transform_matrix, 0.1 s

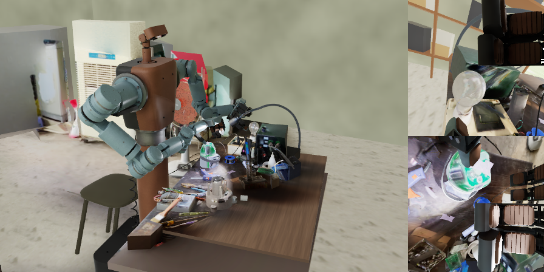R 239 176 130, 17 -1 -99, -47 -88 -7, 68, tips -72 -66 113, -90 -145 119, -67 -157 116, -14 -82 62, 5 -92 53. L 366 419 144, 80 2 -60, 32 -86 40, 147, tips -81 47 121, -118 210 87, -92 222 82, -12 82 61, 8 92 53. Camera 862 -1613 842, -32 88 -34, 94 34 0
right matrix: 0.864 -0.474 0.169 0.239 -0.480 -0.877 -0.010 0.176 0.154 -0.072 -0.985 0.130; gripper: 0.068; thumb: -0.072 -0.066 0.113; index: -0.090 -0.145 0.119; middle: -0.067 -0.157 0.116; ring: -0.014 -0.082 0.062; little: 0.005 -0.092 0.053
left matrix: 0.509 0.324 0.798 0.366 0.514 -0.858 0.021 0.419 0.691 0.399 -0.603 0.144; gripper: 0.147; thumb: -0.081 0.047 0.121; index: -0.118 0.210 0.087; middle: -0.092 0.222 0.082; ring: -0.012 0.082 0.061; little: 0.008 0.092 0.053

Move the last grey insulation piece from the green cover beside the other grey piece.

right matrix: 0.867 -0.468 0.170 0.239 -0.475 -0.880 -0.002 0.172 0.151 -0.079 -0.985 0.127; gripper: 0.066; thumb: -0.072 -0.067 0.112; index: -0.090 -0.144 0.119; little: 0.005 -0.092 0.052
left matrix: 0.508 0.324 0.798 0.366 0.515 -0.857 0.020 0.421 0.690 0.401 -0.602 0.145
